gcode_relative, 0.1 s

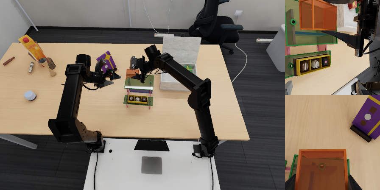R 396 120 181, 10 77 -63, 99 -1 14, 56. L 292 205 246, 35 -71 -61, -8 -67 74, 70. Camera -189 31 905, 51 3 -86, 4 -100 -2

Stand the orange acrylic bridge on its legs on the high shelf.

T1 G91 G1 X2.3 Y3.1 Z-4.3 A-1.5 B1.8 C-0.8 S15.2
T2 G91 G1 X-2.3 Y4.6 Z-3.6 A3.3 B-2.3 C-0.2 S71.4
